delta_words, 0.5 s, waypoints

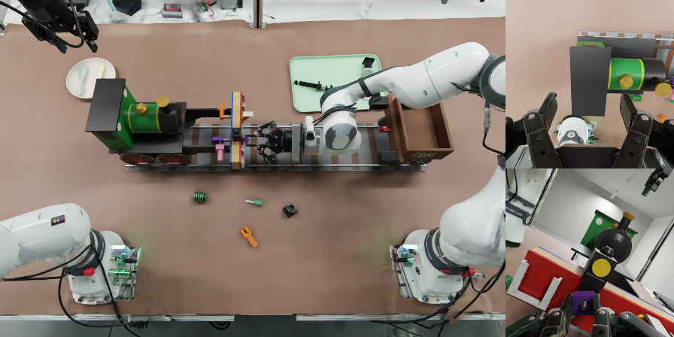R -21 889 435, -100 3 4, 2 -50 86, 24. L -432 582 535, 0 100 0, 100 0 3, 70. Camera 1039, -1 94 35, 100 1 0

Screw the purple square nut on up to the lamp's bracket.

R left 6 up 2 away 3 ccw 1 open 30 L right 0 open 1
